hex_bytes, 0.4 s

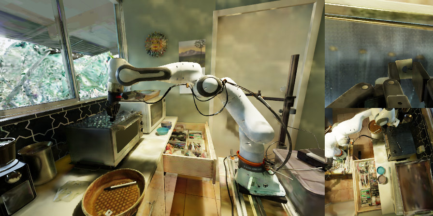R -303 220 742, -20 98 2, -11 0 -99, 20. Camera 495, -1 21 98, 100 4 0

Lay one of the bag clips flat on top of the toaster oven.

7F380A80A7F97FA7FF9D5
